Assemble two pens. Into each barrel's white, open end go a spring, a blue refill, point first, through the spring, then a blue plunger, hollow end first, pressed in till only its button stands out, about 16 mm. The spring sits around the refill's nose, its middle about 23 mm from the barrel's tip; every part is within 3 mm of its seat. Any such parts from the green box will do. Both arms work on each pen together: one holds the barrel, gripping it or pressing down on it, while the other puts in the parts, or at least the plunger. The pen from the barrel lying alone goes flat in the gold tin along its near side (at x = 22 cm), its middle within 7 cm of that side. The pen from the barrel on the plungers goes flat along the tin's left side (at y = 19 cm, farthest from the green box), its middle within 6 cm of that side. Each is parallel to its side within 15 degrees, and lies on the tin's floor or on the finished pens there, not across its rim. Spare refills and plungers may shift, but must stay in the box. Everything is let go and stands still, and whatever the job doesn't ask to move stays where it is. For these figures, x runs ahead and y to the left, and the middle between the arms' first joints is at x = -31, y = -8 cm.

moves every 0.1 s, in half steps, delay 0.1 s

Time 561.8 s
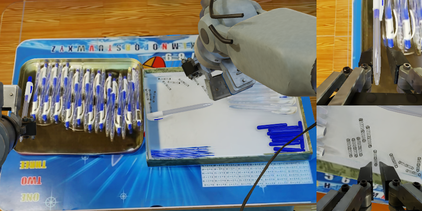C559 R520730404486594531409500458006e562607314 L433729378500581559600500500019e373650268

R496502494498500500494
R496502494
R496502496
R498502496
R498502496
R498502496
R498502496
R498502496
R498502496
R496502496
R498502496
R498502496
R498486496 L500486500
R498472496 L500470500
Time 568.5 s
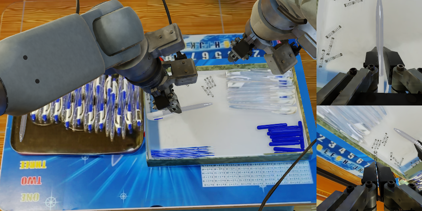C559 R535704397475594523430499429003e571583305 L511730384538592508520500402009e433619314

L502502498500500500492
L502502498500502500492
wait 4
L502486498
L504472498
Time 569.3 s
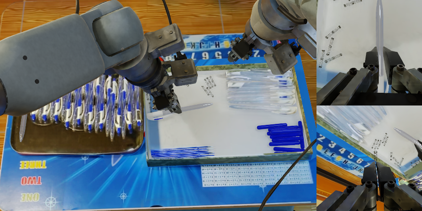C559 R535704397475594523430499429003e571583305 L511730383538592507519500402009e432617314

L506444500504502502492
L504424502508506502492
L506440502508506500492
L496468494514512505492
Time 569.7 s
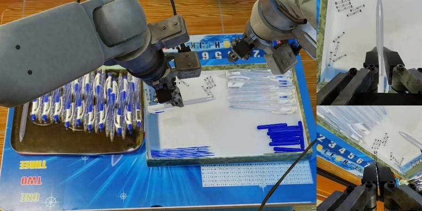C559 R535704397475594523430499429003e571583305 L512720383537592509517503401009e430612314

L483484487522520509492
L485482481526526509492
L483484479527526511492
L485486477527526511492
